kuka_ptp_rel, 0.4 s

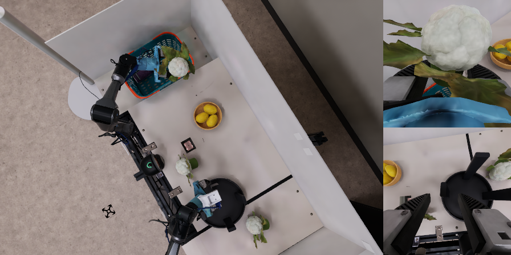R joints 39 54 -50 -24 66 53, 222 -214 341, 55 -1 -84, -11 -99 -6, 63. L joints 45 86 -61 -71 63 -60, 382 388 378, 83 -36 -43, -51 -81 -30, 58. Camera 226 -17 1597, 6 9 -99, 86 -51 0

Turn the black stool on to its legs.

R: PTP_REL {A1 2.99, A2 1.51, A3 1.82, A4 -2.90, A5 -0.20, A6 5.15}
R: GRIP(62.3)
L: GRIP(17.5)
